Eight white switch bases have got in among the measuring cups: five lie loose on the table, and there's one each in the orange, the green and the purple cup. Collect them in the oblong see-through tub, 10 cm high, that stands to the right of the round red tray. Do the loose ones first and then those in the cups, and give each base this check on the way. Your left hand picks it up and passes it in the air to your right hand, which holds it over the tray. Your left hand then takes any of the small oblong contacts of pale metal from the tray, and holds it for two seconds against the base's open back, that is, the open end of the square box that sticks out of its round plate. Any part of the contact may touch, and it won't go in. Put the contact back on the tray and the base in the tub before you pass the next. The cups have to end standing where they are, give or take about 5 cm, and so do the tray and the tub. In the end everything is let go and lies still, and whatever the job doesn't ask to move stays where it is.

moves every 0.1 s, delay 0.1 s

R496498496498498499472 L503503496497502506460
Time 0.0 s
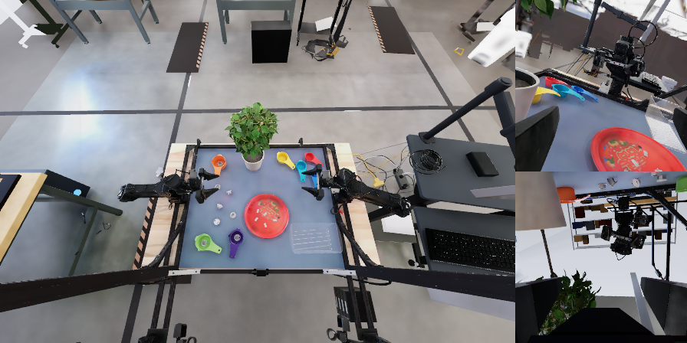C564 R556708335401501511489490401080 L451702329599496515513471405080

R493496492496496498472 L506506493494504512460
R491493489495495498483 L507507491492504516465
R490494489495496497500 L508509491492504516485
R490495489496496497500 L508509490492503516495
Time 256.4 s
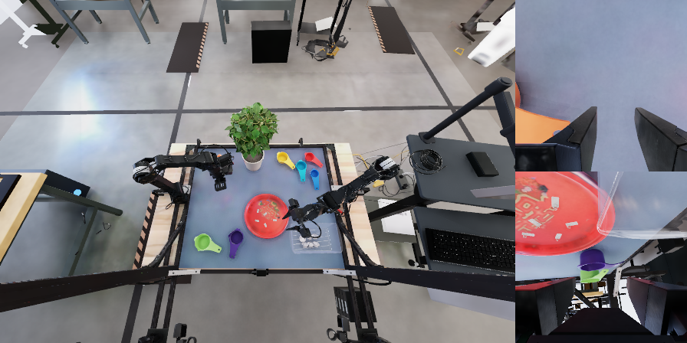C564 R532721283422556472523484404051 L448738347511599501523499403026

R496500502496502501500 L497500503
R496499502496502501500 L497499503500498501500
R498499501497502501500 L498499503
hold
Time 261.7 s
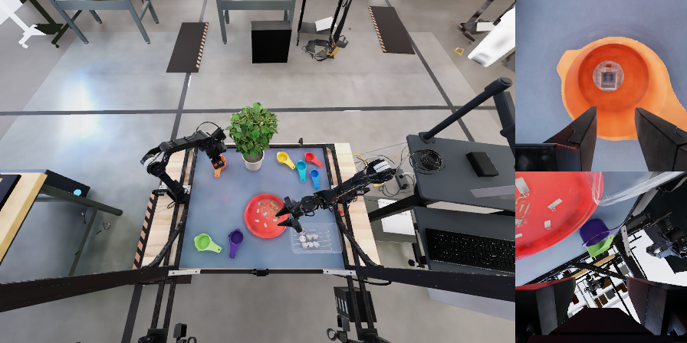C564 R523720287411535469510450414051 L437740379504600507548504412026

L503524505502501497500
L503522503
L502519502
L502515502
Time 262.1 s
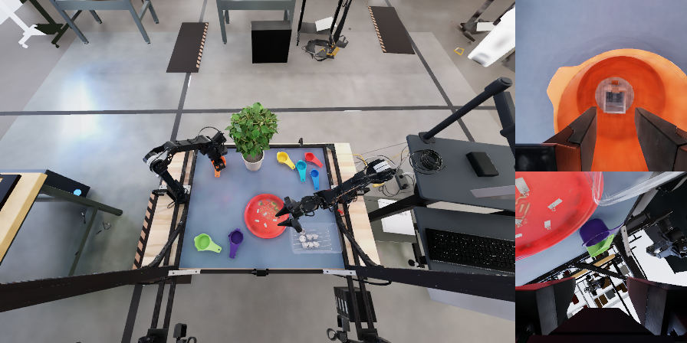C564 R523720287411535469510450414051 L438748381507599509548504412026

L501512502
L500509501
L500508500
L501506500
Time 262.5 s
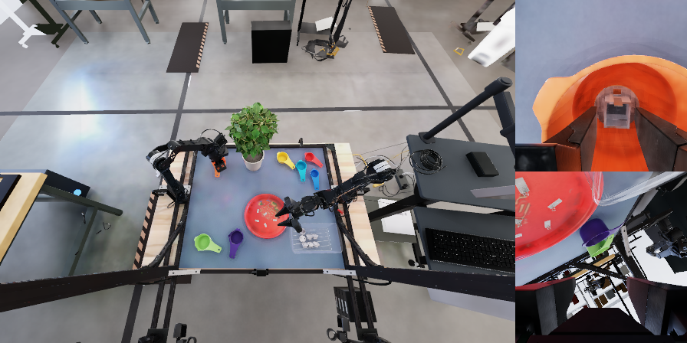C564 R523720287411535469510450414051 L438752381507599509547504412026

L501505500
L500503500499500501474
L500502500499500501474
L500501500500500500485
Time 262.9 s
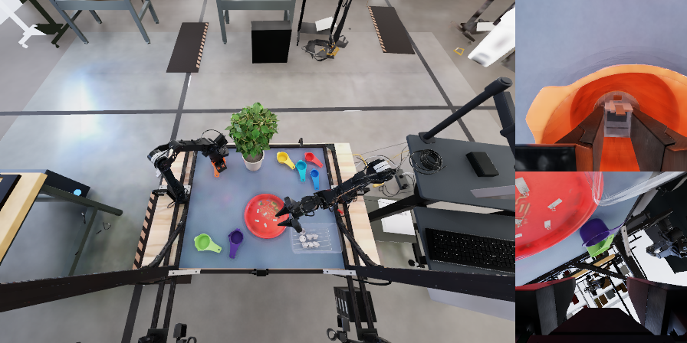C564 R523720287411535469510450414051 L438753382507599509547504412016

L500501499500500500485
L499501499500500500485
L498490498
L497480496
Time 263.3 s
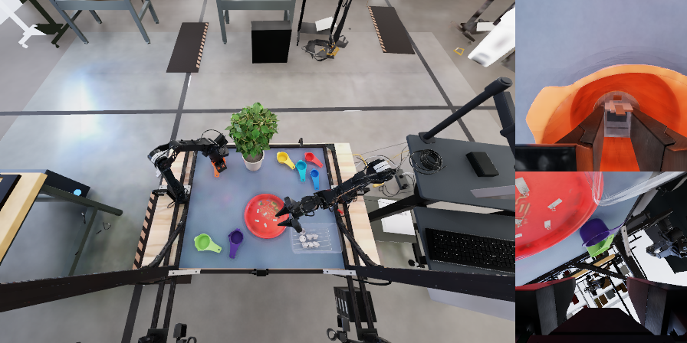C564 R523720287411535469510450414051 L438752381507599509547505412016

L496464496
L495456495
L498471498
L500491499
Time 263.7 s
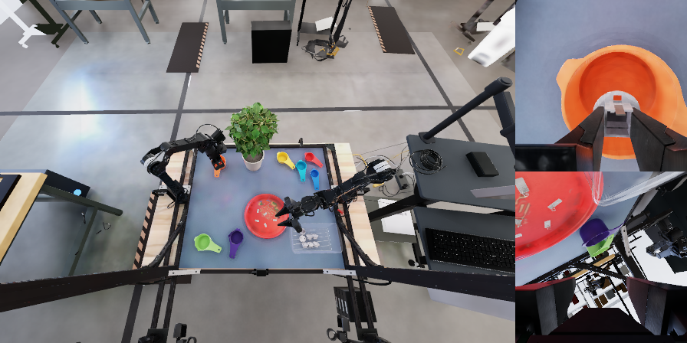C564 R523720287411535469510450414051 L437739380507599508547504412016

hold
hold
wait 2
L499494490499498499490
L500489480499496498490
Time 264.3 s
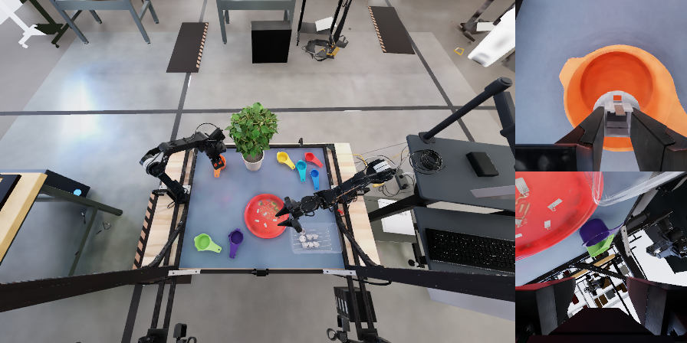C564 R523720287411535469510450414051 L437738379507599509548504412016

L500486474498495497490
L500487473498495496490
L501486473498495496490
L501486473498495496490
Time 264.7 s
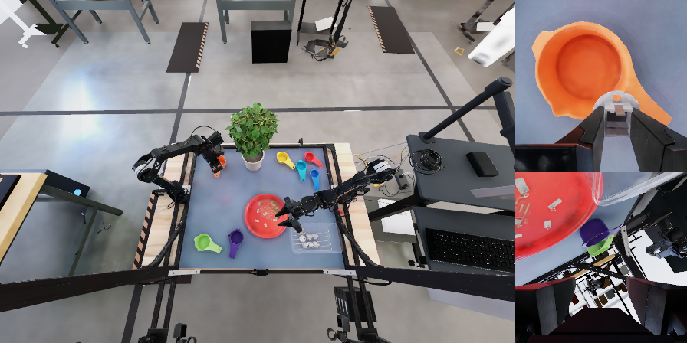C564 R523720287411535469510450414051 L437733368511599507554500416016

L500485473498494496490
L500485473497494496490
L501485473497493496490
L501485473497493496490
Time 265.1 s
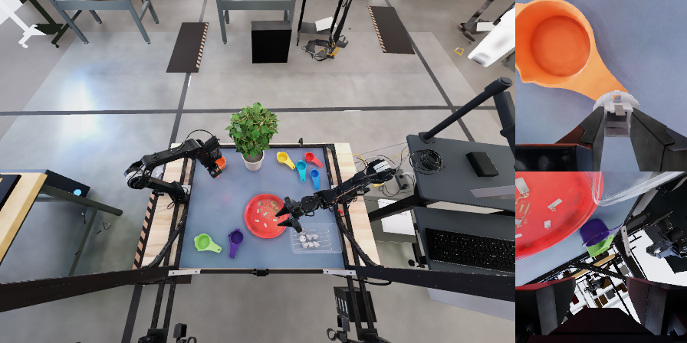C564 R523720287411535469510450414051 L437726358515599505561495421016

L500486472497493495490
L500486473497493495490
L500486473496492495490
L501486473496492495490
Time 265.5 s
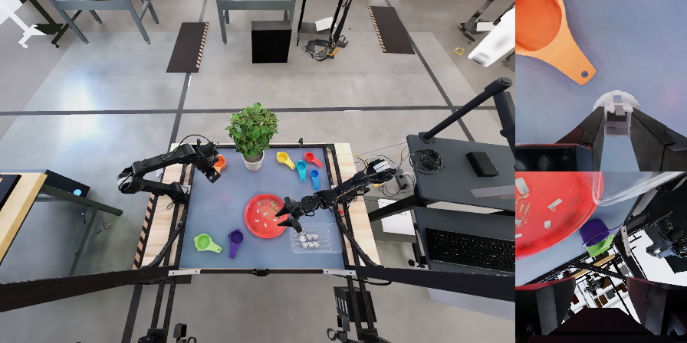C564 R523720287411535469510450414051 L437721347521598503568488428016

L501485473496492495490
L501485473496492495490
L502485473495492495490
L503486473495492495490
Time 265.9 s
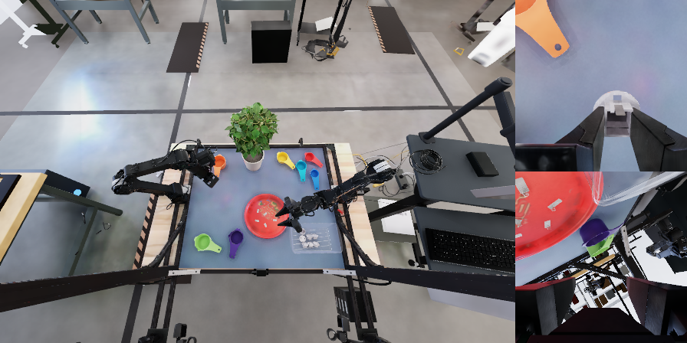C564 R523720287411535469510450414051 L438715336527596501575480437016

L509488474495492495490
L515490475495491495490
L521494479494491494490
L525497483494491494490
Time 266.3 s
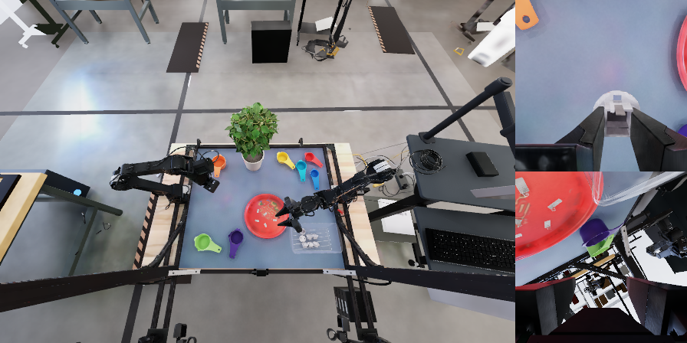C564 R523720287411535469510450414051 L443711326534594498581470449016

L527498485494492495490
L528498485494492495490
L528499487494491495490
L528500487493491495490
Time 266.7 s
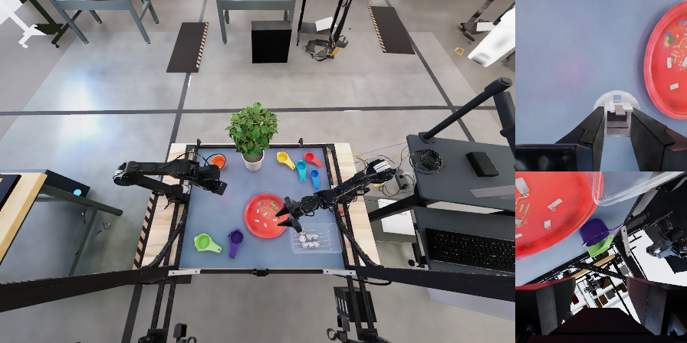C564 R523720287411535469510450414051 L454711321540591495584461461016

L528499486493492495490
L528499486493492495490
L528499486493492496490
L528499486493492496490
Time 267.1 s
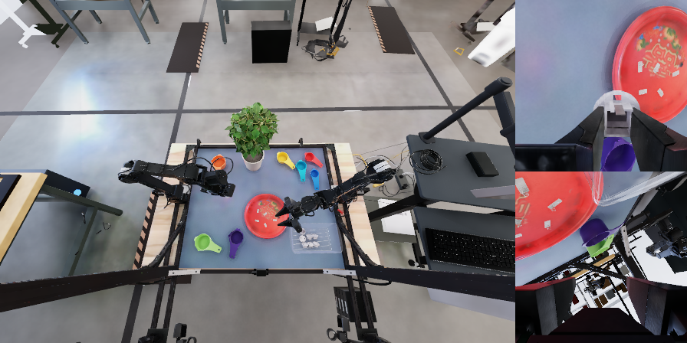C564 R523720287411535469510450414051 L465711316546588492585453475017

L528498486493492496490
L528499486493493496490
L528499486493493495490
L528499486493493496490
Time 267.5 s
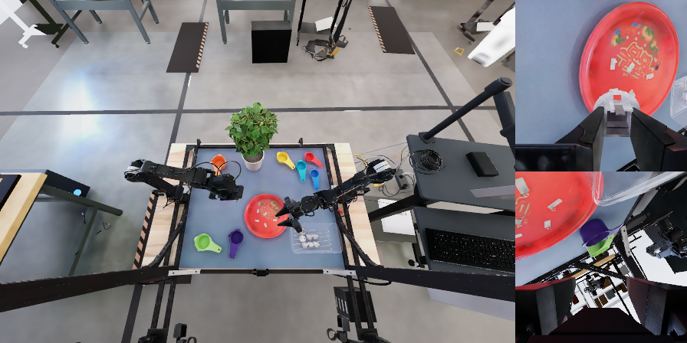C564 R523720287411535469510450414051 L476712310552585490584447489017

L528498486492493496490
L528499486493493496490
L527499485493494496490
L527500485493494497490
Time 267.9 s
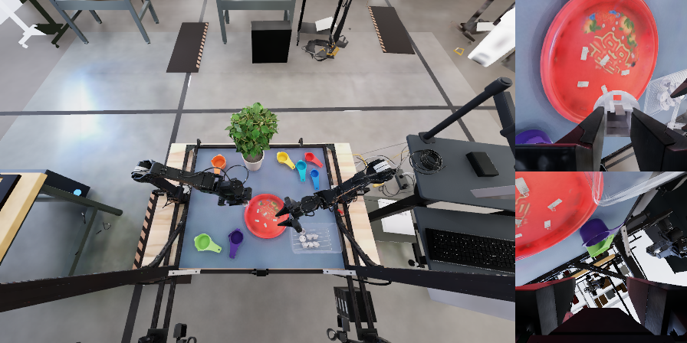C564 R523720287411535469510450414051 L487712305558581487582442502017

L528499486493494497490
L528499486493494497490
L528499486493495497490
L528499486493495497490
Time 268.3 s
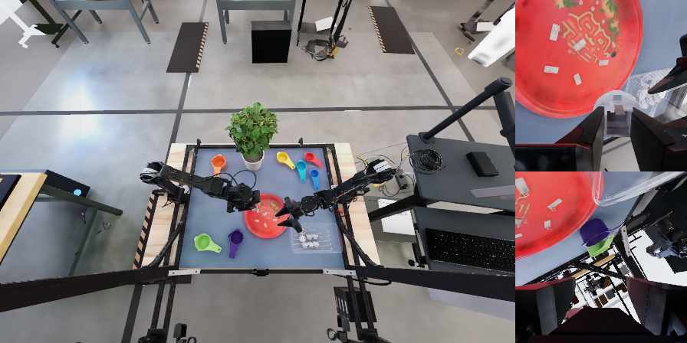C564 R523720287411535469510450414051 L499712299562577485579440515017

L528499486493495497490
L527499486494495497490
L528499486494496498490
L527499487495496498490
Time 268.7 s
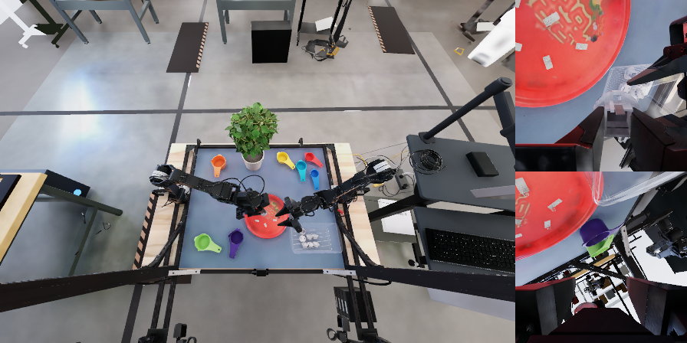C564 R523720287411535469510450414051 L510713294565574483575439525017

L516500492497498499490
L513501494497498499490
L515502493496498498490
L512502495497498498490
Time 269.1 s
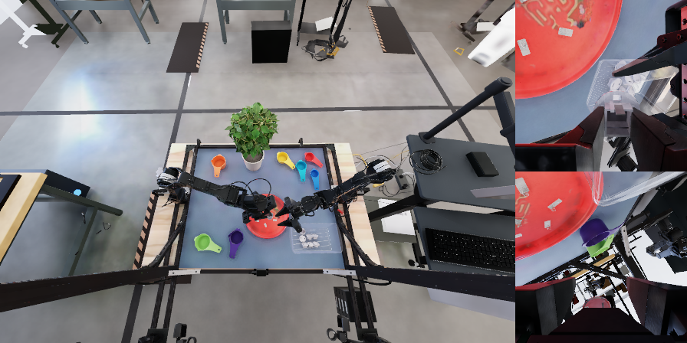C564 R523720287411535469510450414051 L516714291567572482573439531017

L509502496498498499490
L509503496498498499490
L507502497
L505503498
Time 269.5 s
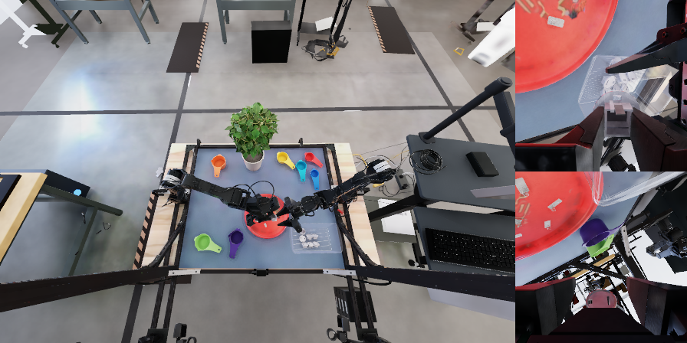C564 R523720287411535469510450414051 L520715290569570482571439535017

L505503498
L505504498
L505503499
L503502499
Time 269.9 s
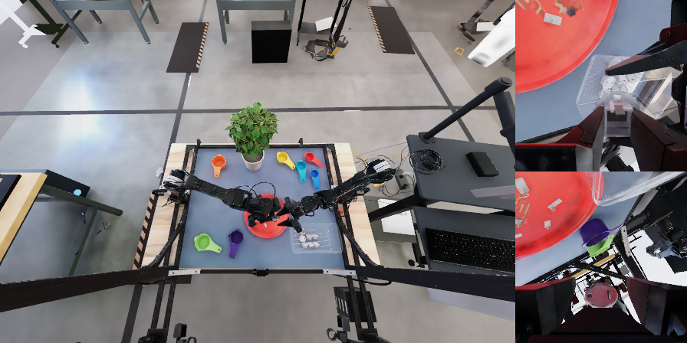C564 R523720287411535469510450414051 L521717289569570482571439535017

L503501500
L503502500
L504503498
L504502498
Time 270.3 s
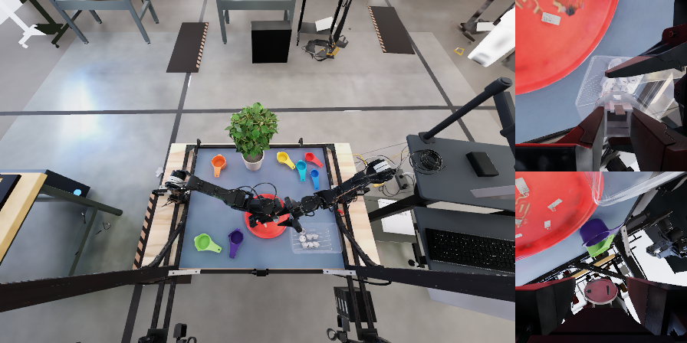C564 R523720287411535469510450414051 L522718289569570482571439535017

L502501499
hold
hold
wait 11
R500501500500500500460
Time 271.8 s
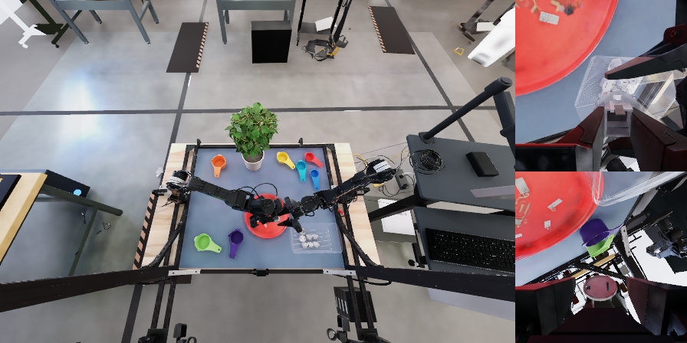C564 R523720287411535469510450414051 L523718289569570482571439535017

R500500500500500500460
R500500500500500500461
R500500500500500500468
R500500500500500500468
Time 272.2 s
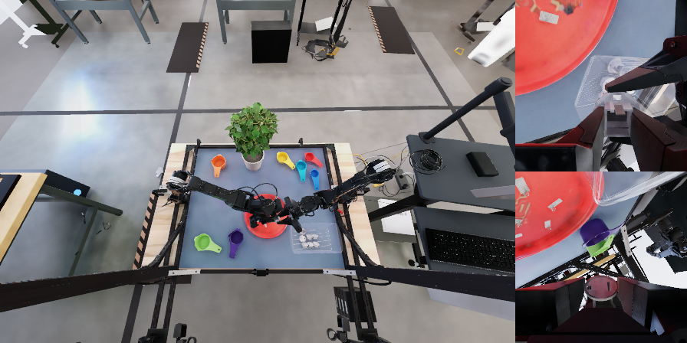C564 R523720287411535469510450414032 L523718289569570482571439535017

R500500500500500500468
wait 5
L501499500499500500514
L500500499500500500512
L500499500500500500510
hold
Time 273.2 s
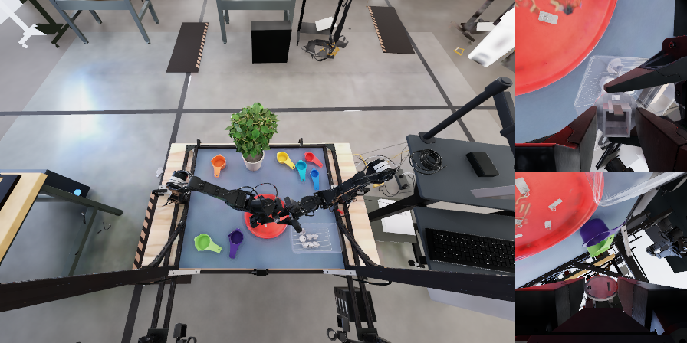C564 R523720287411535469510450414032 L523718289569570482571439535027

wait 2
L492493501
L485487503
L481492504505505500500
L482500505510510500500
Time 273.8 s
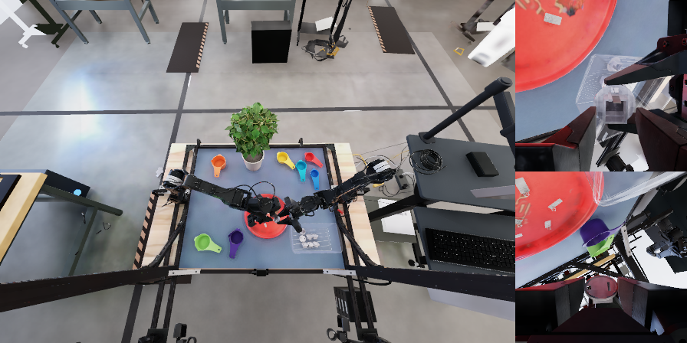C564 R523720287411535469510450414032 L520715290569570482572439534027

L484509504514513501500
L485513503514513501500
L487514502514514501500
L488516502514514501500
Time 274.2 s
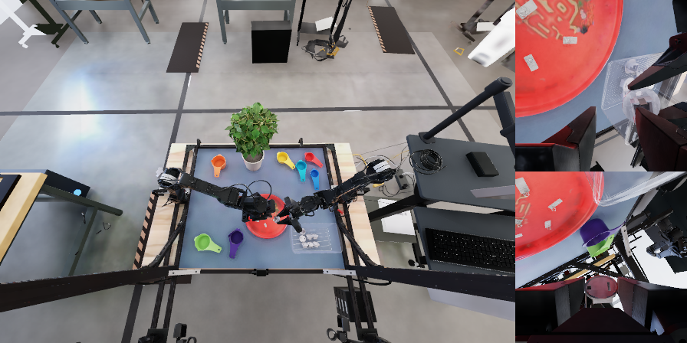C564 R523720287411535469510450414032 L513719291564575482577436507027

L489515502514514501500
L489516502514514501500
L489516502513515501500
L488517502513515501500
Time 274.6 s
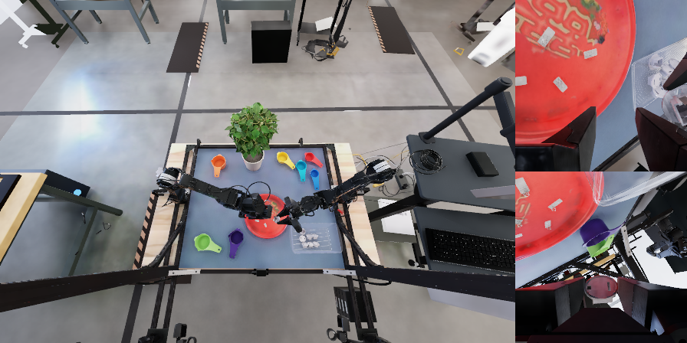C564 R523720287411535469510450414032 L508725291559579483576439479027

L489516502513515501500
L489516502513515501500
L489515502512515501500
L489515502512515501500
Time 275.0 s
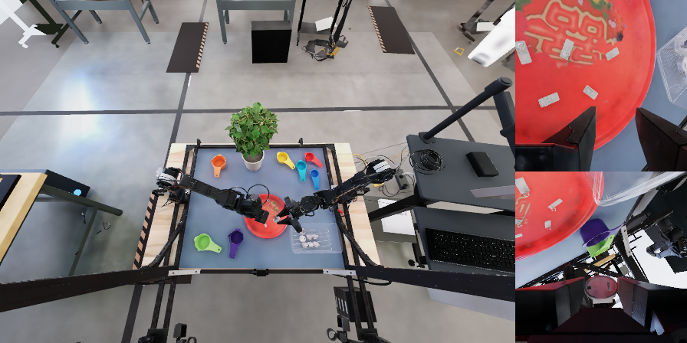C564 R523720287411535469510450414032 L503731292554583484569445453027

L490514502512516502500
L491513501512516502500
L492512501512516502500
L492511501511516502500
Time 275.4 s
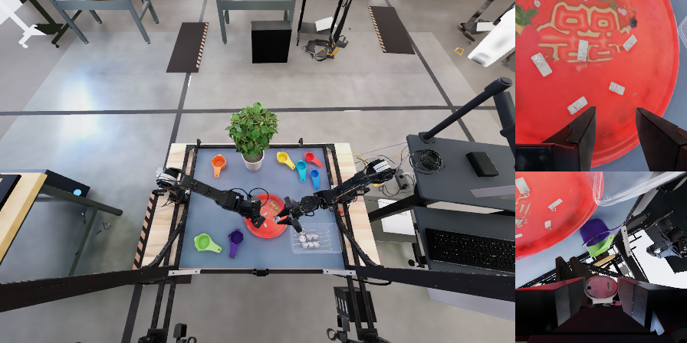C564 R523720287411535469510450414032 L500736292549586486557456431027

L493509502511516501500
L495507502511517501500
L496506501511517502500
L496506501510517502500
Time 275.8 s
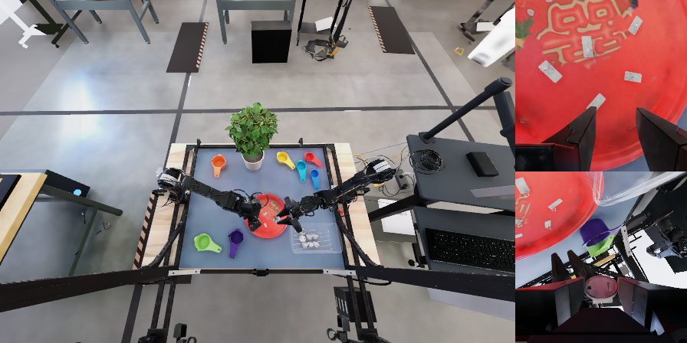C564 R523720287411535469510450414032 L497739293544589487539468414027

L496505501510517502500
L497504500510517502500
L498503500510517502500
L498503500509517502500
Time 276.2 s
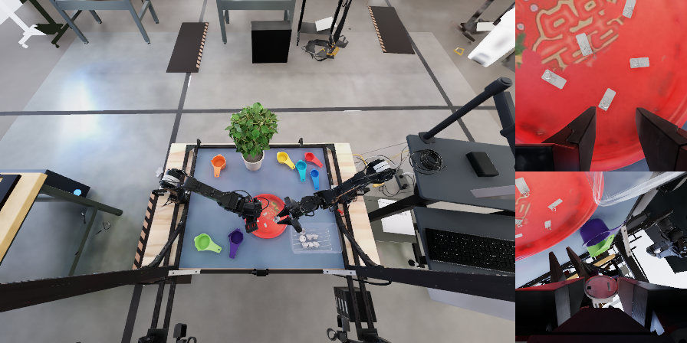C564 R523720287411535469510450414032 L496741293538592489518481404027

L497503501509517502500
L498502501509517502500
L498503501509518502500
L498503501508518502500
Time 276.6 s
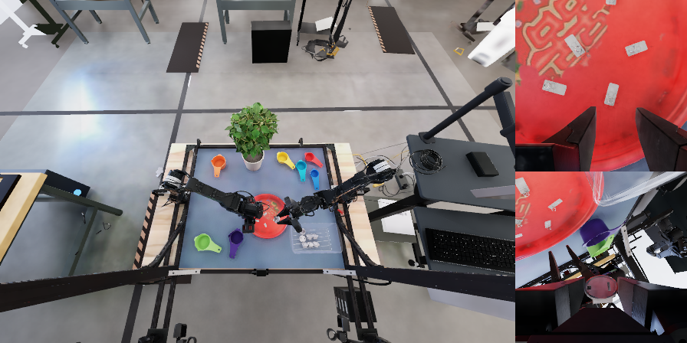C564 R523720287411535469510450414032 L495742293533594491494492400027

L498503501508518503500
L497503500508518503500
L499502500505510501500
L499501500501503500500
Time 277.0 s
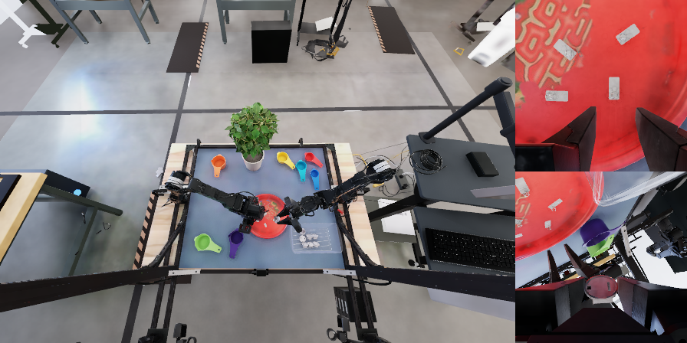C564 R523720287411535469510450414032 L494743293528596492471501404027

hold
hold
hold
hold
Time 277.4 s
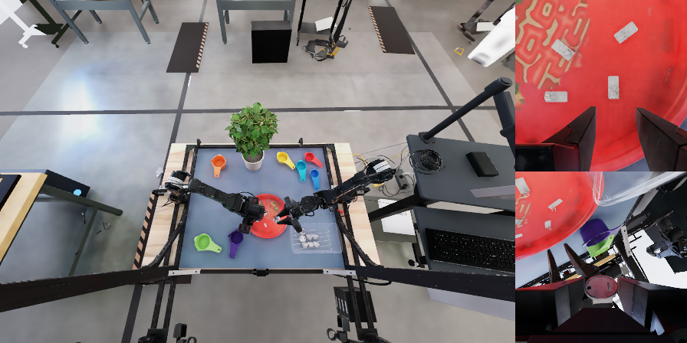C564 R523720287411535469510450414032 L494743293528596492472500404027

L504506499500500501493
L508513497500499501493
L508514497500498500495
L506513498
L503511498
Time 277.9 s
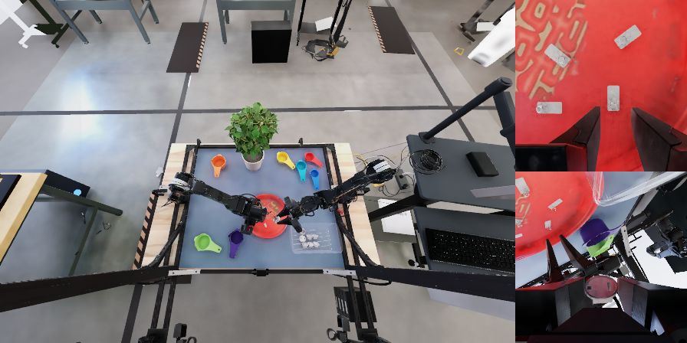C564 R523720287411535469510450414032 L496748292528596492474500404021

L502509499
L500507500
L500506500
L500505500
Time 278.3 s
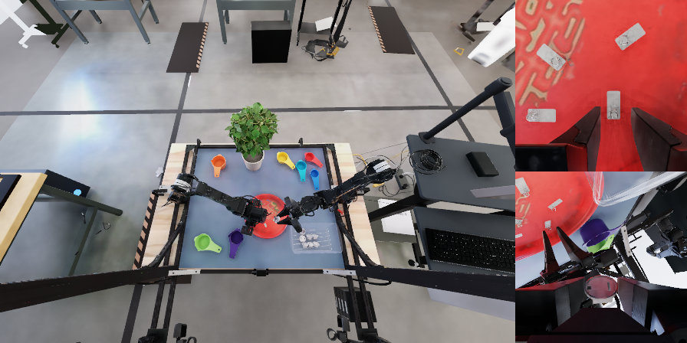C564 R523720287411535469510450414032 L496751292528596492474500404021

L500504500
L499502500500499500480
L500501500500499500480
L500500500500500500490
